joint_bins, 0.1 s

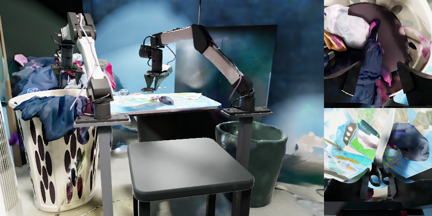R joints 46 138 129 -75 8 94, 339 53 82, 17 -2 -98, -74 -66 -12, 44. L joints 23 124 109 -52 0 0, 446 499 104, 36 16 -92, 40 -92 -1, 86. Camera -937 274 286, 95 -20 -24, -21 -98 0

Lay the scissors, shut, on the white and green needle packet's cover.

125 124 122 130 128 121 0 125 125 124 128 128 126 254
